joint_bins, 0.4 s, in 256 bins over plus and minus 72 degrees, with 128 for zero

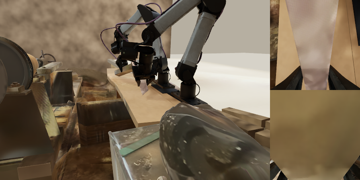R joints -49 103 71 -79 -14 28, 183 -297 109, -5 42 -91, -99 -17 -2, 74. L joints -15 71 33 -45 33 73, 159 6 83, -5 -55 -83, -100 2 5, 37. Camera 356 782 263, -19 -95 -25, -98 20 -1

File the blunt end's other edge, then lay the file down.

129 125 119 142 131 131 96 149 128 133 108 118 155 74
